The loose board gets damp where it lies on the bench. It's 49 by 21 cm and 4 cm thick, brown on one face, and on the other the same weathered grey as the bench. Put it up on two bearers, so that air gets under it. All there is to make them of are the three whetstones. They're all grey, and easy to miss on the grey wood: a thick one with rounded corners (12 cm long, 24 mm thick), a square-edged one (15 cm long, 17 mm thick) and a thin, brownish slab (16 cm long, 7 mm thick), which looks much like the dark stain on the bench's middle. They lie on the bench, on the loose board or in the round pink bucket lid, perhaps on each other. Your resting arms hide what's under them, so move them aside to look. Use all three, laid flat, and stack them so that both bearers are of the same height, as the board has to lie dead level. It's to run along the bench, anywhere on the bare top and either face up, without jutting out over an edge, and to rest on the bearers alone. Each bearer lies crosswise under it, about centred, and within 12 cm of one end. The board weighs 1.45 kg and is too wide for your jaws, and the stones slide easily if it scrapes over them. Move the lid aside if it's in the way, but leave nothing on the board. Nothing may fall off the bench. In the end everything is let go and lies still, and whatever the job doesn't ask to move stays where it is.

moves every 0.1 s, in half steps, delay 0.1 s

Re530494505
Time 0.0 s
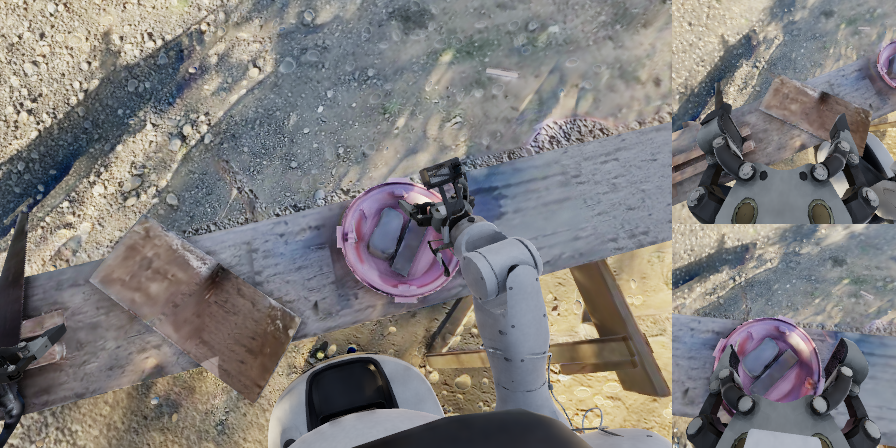C574 R546680322471558576594500535121e585675205 L382643258510558581599502486121e410651152

Re557488512
Re572482518
Re571478520
Re571474522
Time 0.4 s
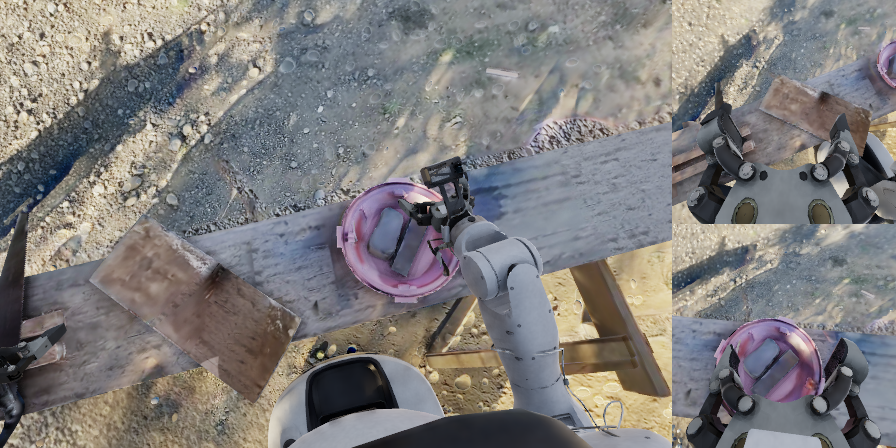C574 R546680322471558577594501534121e595673207 L382643258510558581599502486121e410651152

Re568470524
Re566466525
Re563464528
Re560460530
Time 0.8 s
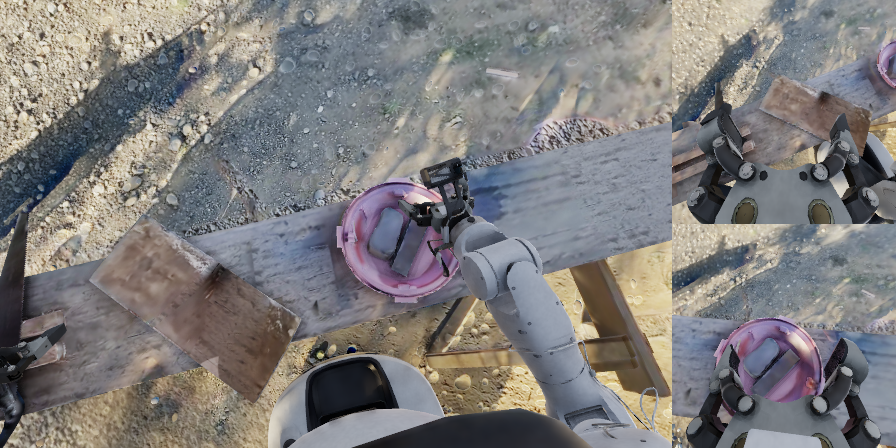C574 R546681322471558576594501534121e608667212 L382643258510558581599502486121e410651152

Re556458531
Re554454532
Re551452534
Re547448535
